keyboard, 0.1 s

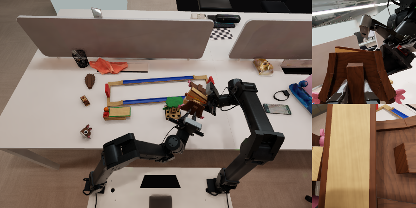R 231 700 439, -85 51 13, 31 27 91, 31. L 182 674 377, 41 -23 88, 90 23 -36, 22. Camera 915, 2 85 53, 100 -2 0

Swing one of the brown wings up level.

R> x31 L> f1 w1 x22
